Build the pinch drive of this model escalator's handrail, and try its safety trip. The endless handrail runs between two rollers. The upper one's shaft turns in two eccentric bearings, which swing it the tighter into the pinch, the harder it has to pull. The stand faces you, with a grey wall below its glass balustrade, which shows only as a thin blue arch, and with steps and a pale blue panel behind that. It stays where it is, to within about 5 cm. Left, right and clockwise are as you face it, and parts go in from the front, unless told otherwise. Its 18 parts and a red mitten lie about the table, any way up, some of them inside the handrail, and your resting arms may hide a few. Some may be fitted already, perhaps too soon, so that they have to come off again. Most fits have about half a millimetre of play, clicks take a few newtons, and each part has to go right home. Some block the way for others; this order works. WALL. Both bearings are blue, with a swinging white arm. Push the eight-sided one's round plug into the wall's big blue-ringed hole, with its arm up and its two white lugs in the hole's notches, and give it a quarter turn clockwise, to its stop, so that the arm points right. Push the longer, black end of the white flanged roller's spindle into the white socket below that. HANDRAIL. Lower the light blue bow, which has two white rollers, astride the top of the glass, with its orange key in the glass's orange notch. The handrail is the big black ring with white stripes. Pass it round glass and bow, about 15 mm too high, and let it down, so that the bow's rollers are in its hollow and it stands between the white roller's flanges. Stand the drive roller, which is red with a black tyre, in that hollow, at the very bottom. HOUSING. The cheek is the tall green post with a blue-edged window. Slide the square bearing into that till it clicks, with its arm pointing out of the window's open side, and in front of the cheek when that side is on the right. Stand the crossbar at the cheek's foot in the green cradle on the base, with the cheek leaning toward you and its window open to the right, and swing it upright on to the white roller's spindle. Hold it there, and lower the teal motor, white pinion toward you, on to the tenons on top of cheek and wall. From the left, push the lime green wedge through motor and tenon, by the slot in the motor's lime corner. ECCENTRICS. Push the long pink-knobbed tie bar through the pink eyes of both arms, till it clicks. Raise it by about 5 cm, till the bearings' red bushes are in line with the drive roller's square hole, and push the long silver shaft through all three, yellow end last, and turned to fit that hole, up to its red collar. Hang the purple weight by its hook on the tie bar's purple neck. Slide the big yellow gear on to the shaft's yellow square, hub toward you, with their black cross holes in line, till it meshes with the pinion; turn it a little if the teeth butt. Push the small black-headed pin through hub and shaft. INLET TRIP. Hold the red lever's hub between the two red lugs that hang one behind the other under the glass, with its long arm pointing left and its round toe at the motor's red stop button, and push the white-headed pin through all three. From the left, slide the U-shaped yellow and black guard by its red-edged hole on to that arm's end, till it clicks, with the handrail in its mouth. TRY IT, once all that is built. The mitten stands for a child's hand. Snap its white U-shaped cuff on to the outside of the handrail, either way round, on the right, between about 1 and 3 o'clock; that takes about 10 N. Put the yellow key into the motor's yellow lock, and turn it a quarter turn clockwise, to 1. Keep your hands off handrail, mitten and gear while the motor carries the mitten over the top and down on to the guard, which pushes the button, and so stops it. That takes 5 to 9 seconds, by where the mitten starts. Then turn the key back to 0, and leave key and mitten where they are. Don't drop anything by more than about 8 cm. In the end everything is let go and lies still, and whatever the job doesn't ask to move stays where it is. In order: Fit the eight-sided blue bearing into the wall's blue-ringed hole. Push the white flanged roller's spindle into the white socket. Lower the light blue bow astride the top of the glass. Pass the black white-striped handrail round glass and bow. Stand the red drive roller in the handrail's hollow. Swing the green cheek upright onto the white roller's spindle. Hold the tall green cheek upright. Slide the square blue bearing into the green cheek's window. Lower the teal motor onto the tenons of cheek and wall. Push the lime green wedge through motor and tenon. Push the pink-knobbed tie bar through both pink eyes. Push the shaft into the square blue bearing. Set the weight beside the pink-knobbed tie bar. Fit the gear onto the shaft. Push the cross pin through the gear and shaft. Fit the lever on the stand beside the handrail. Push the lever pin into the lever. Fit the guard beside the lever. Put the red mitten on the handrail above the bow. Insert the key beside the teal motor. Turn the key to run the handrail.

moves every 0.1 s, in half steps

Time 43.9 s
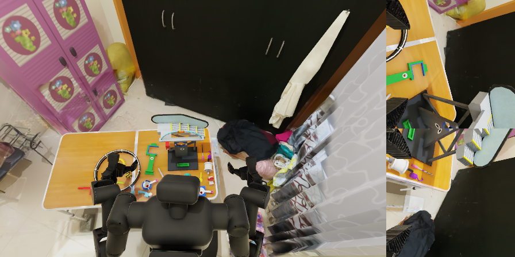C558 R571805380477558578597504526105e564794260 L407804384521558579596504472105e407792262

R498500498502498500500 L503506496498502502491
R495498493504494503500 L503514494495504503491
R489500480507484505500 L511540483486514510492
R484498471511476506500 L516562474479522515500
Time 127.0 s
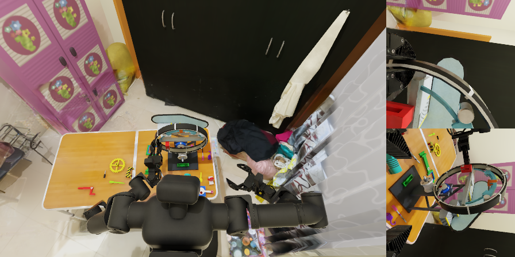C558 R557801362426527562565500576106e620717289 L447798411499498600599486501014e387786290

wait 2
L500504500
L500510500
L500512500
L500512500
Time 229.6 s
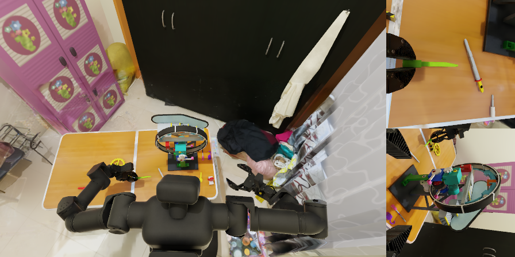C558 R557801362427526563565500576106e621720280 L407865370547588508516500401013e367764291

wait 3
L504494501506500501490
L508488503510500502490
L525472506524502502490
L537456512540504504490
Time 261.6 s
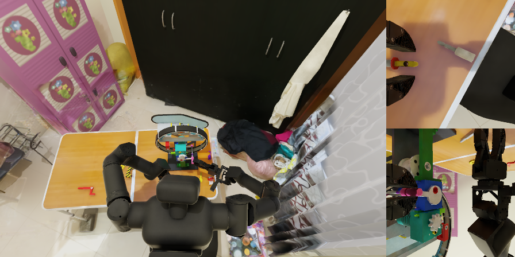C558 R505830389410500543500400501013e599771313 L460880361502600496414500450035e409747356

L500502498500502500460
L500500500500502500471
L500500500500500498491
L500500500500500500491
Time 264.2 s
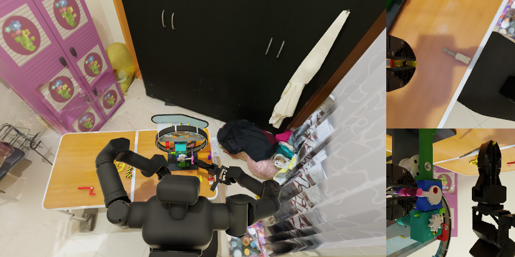C558 R505830389410501543500400501013e599771313 L461864362505600497413503451010e402736356

R500486502 L521514483508510477491
R500480502 L532520475511514465491
R500478502 L538512461511516457491
R498476502 L547500461514518451491
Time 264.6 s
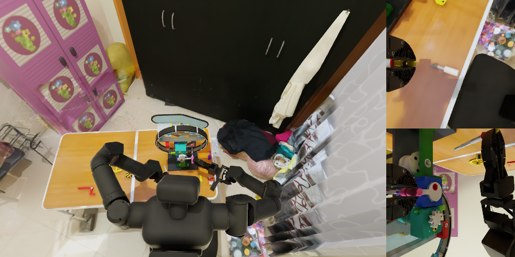C558 R505827389410501544499400501013e600769312 L470865359533594506413533463010e395738352

R496476501 L549478457514520448491
R496476501 L552458453514522446491
R496476501 L549432459516522446491
R494476501 L549412459516520446491
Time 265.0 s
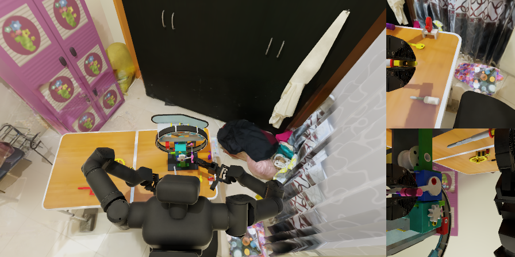C558 R504823389410501544499400501013e602768311 L482853351570571508431570483010e386739346

R494476501 L544402466514518451491
R492478501 L539402472512516459491
R492478501 L531416484511512469491
R490480500 L524430491508510475491
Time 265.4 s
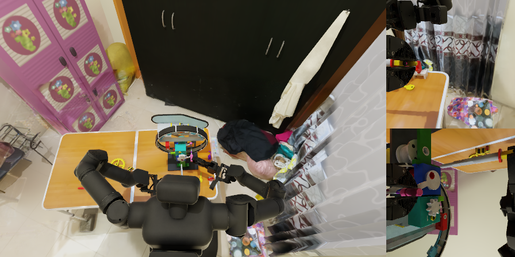C558 R503820388410501544500400501013e603766311 L490834347588548505452588496010e380736342

R490480500 L511460508504506486491
R490480500 L503486519
R490484500 L501498518
R492488501 L500500510
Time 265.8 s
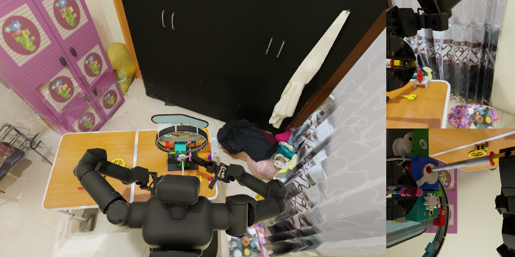C558 R501817388410500543500400501013e604766310 L491830349589545504455589497010e380735342

R498494502
hold
hold
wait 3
L499500504
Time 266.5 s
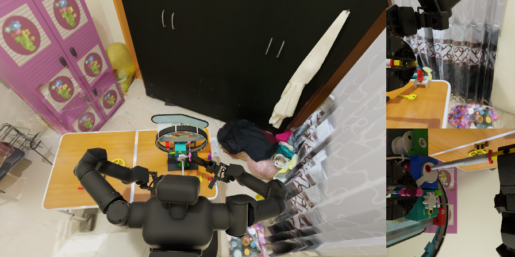C558 R501816388410501543500400501013e604765310 L491831350589545504455589498010e381735342

L497500508
L497500520
L497500530
L498500536
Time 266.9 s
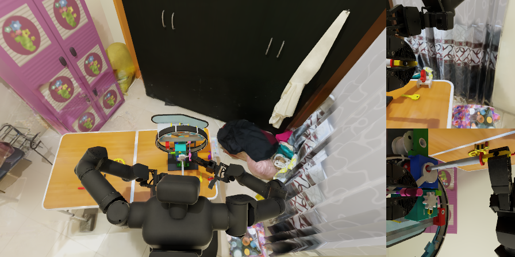C558 R501816388410501543500400501013e604765310 L490831354589545504456590497010e382734343

L499500534
L499500534
L499500534
L499502522
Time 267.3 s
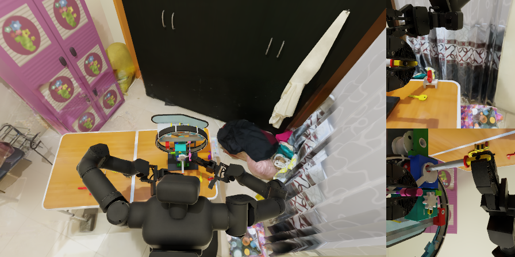C558 R501816388410501543500400501013e604765310 L490830360589545504455590498010e384733345

L500502516
L500500516
L499500518
L500500514
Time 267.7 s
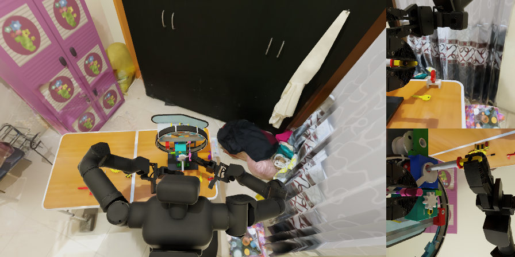C558 R501816388410501543500400501013e604765310 L490831363589545504455589497010e385733346

L500500512
L498500512
L498500514
L500500512
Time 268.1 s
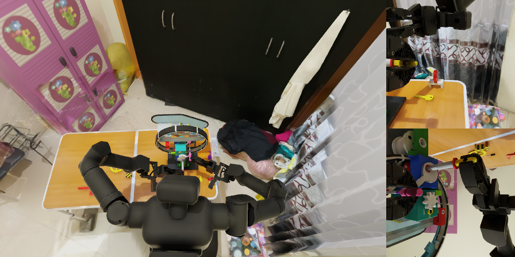C558 R501816388410501543500400501013e604765310 L490831366589545504455589497010e386733347

L501500508
L499500504
hold
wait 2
L501500506
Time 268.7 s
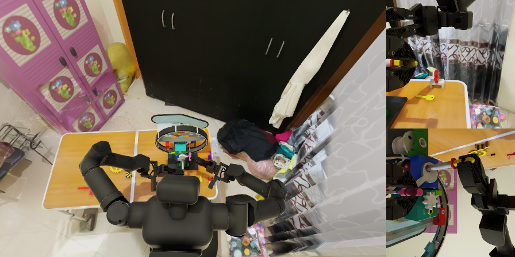C558 R501816388410501543500400501014e604765310 L490831367589545504455589498010e386733347

L500500512502498498491
L499500518
L499500520
L500500524
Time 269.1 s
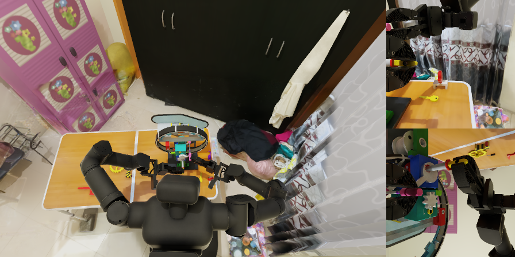C558 R501816388410501543500400501014e604765310 L489831370590544505456590498010e387733348

L501500522
L500500514
L500500514
L500500512
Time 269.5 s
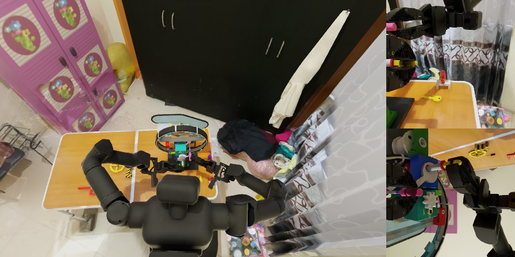C558 R501816388410501543500400501014e604765310 L489831373590544505456590498010e388733349

L500500514
L500500510
L500500512
L500500512
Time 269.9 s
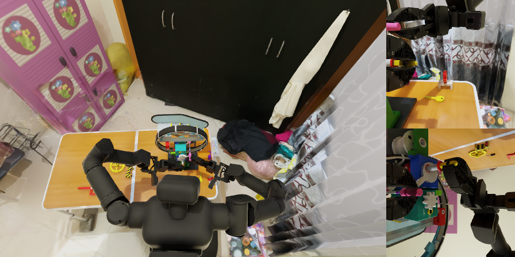C558 R501816388410501543500400501014e604765310 L489831375590544505456590498010e389733350

L500500512
L501500508
hold
hold
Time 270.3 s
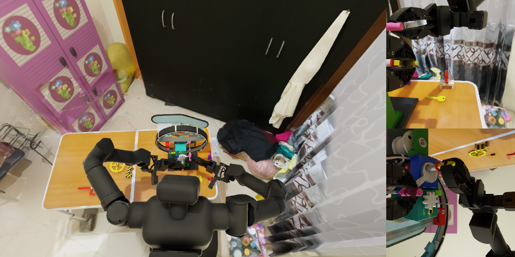C558 R501816388410501543500400501014e604765310 L489831376590544505456590498010e390733350

hold
L501500508
L500500514
L499498520
L499498522
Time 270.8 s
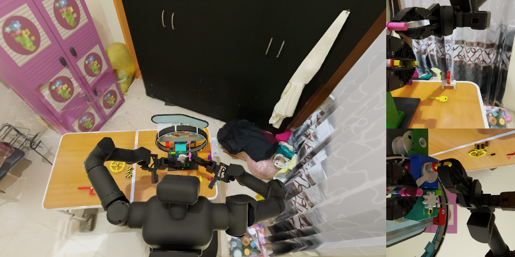C558 R501816388410500543500400501014e604765310 L489831379590544505456590498010e391733351

L500498516
L500498514
L500498516
L500498516
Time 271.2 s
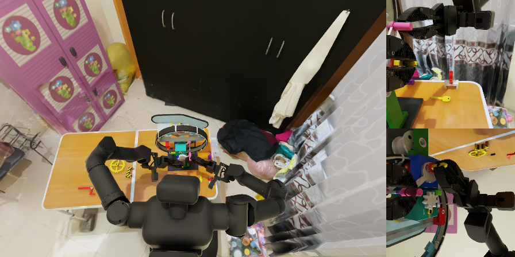C558 R501816388410500543500400501014e604765310 L489831381590544505456590498010e392733352

L500498512
L500498512
L500498516
L499498518
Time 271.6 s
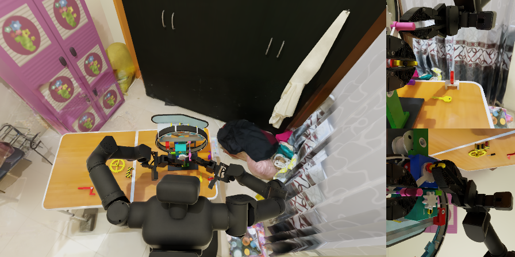C558 R501816388410500543500400501014e604765310 L489831382590544504456590498010e393733352

L500498516
L501498508
L501498504
L501498504
L499498504
L499498504
L501498504
L499498504
L499498504
L499498504
L499498504
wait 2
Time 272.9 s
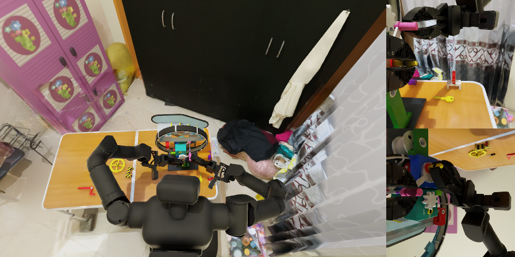C558 R501816388410500543500400501014e604765310 L489831384590544504456590498010e394733352

R500500500500500500524 L500498502500500500524
R500500500500500500524 L500498500500500500524
R498500498500500500520 L501502496500500500520
R497506491498498500508 L498508486498502502508
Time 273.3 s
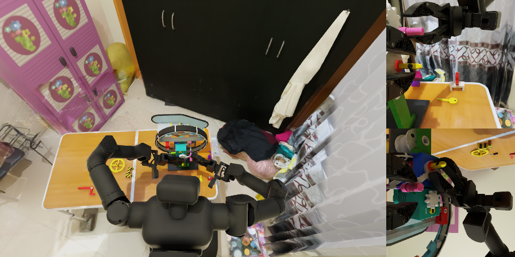C558 R501815390410500544500400500035e604765310 L489830386590544506456590499031e394733352

R498504490 L500506486
R499504494 L500506486
R499502496 L500506486
R498502498 L500506488
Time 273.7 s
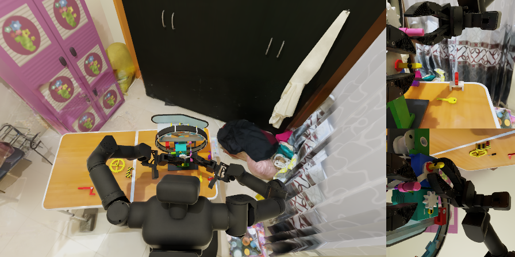C558 R501816389410500544500400501037e604765310 L489830385590544506456590499032e394733352

L500504490
L499504492
L501502496
L500502498
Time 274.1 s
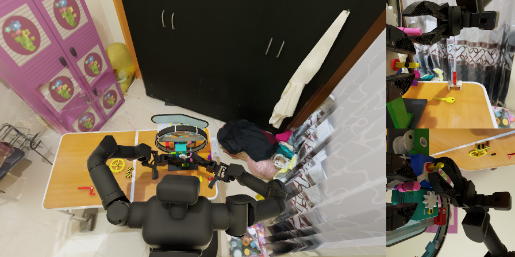C558 R501816389410501544500400501037e604765310 L489830384590544505456590498033e393733352

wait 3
R507500497 L494498499
R513500492 L488496500
R533500483 L468484499
R548500477 L453476501
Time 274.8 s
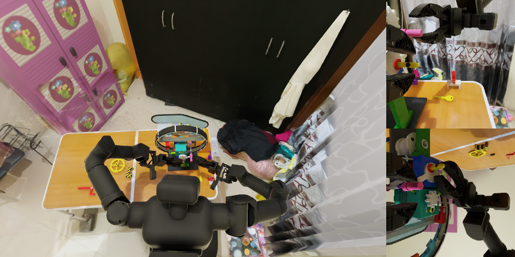C558 R505816387410500543500400500037e606763308 L485829383590544504456590498033e391731351

R556492480496504501500 L447474502496496497540
R555484484493506503500 L450472498494494497540
R555454496485516506500 L449476492485486492540
R559432511474526508500 L451476488474480486540
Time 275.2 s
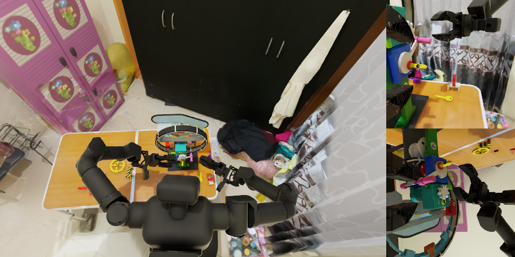C558 R515812385413501549503400508037e612756303 L476824383591541507460591490072e385728346

R562416516468532513500 L446478484464472482533
R566414518463538515500 L439476487462468482521
R564422518461542514500 L434476482459466479509
R558430517459542516500 L432472479455464477500
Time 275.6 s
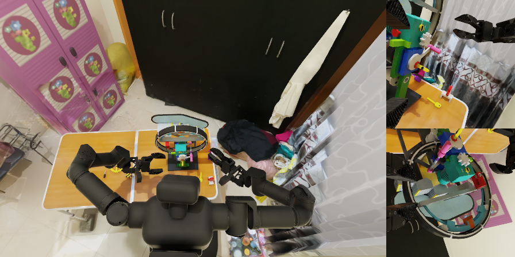C558 R531794391433512574522409535037e620736293 L463818378594530518482586452106e375729336

R550446516457542516500 L428474479453462479500
R548456519459542516500 L428474479455462479500
R537472520459542516500 L431472477455464477500
R533486523459542516500 L431472477455464477500
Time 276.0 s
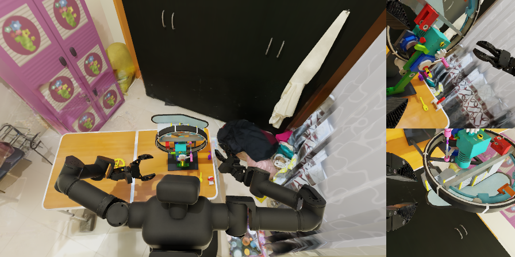C558 R543790395458533585548429551037e621725289 L448812374591523535512565425106e366730323

R523502524461540516500 L433474478457464477500
R520514527461542514500 L437474476457466477500e460500393
R510532530461542516500 L444476481462470482500e467496396
R501540533463540517500 L451474486470472483500
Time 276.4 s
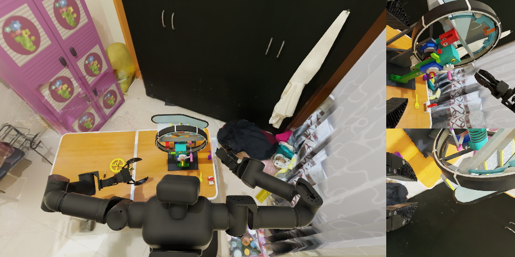C558 R547798399480557580572453551037e619733297 L436807369584523549539536415106e359728306

R499564534461542516500 L453472489469472481500
R497578536461544516500e451618582 L446478482462472482500
R491602533459544518500e434622577 L449484476464474484500
R485618530458544520500 L453488477468476487500
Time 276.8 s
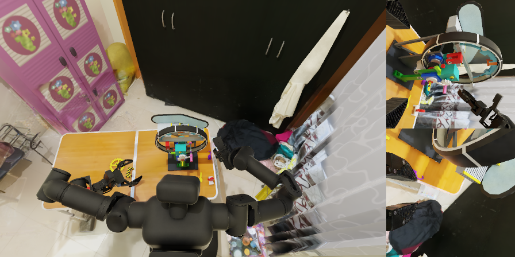C558 R547814404494575566589474537037e610753312 L427802367577525558557512419106e361718312

R484622524463538515500 L470492483479484491500
R481616519468534513500 L484498487488492496500
R481606515470530512500 L493500495494498497500
R484596514474524508500 Le496498485
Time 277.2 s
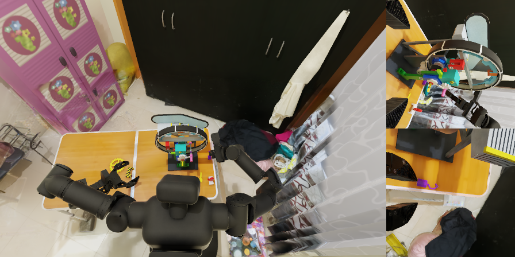C558 R543840408501590544598492516037e595767323 L422801365574528561563500423106e362714315

R484586514479522507500 Le493498481
R482584509481520507500 L499498504
R482580509481518507500e439530525 L500498502
R486578510483518507500e437526527
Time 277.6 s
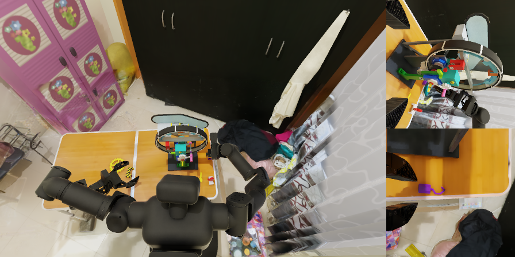C558 R539858410501595531600498503037e583773329 L422801365574528561564500423106e362714313

R489554506487514506500
R495532503492508501500
R497510506
hold
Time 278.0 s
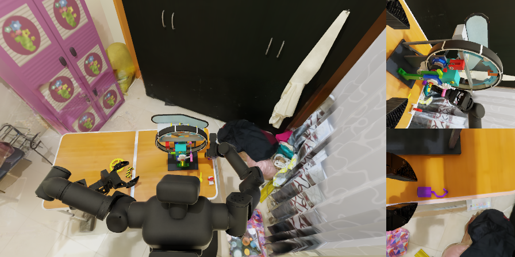C558 R537864411501597526600500498037e577775332 L422801365574528561564500423106e362714313

hold
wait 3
R499516504
R501532508
R498552512
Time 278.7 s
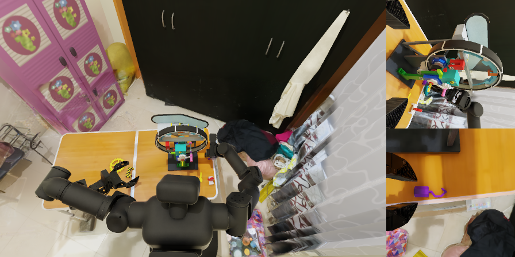C558 R538868413501597526600500498037e575775333 L422801365574528561564500423106e362714313

R499564518
R499542508
R501530504
R500534510
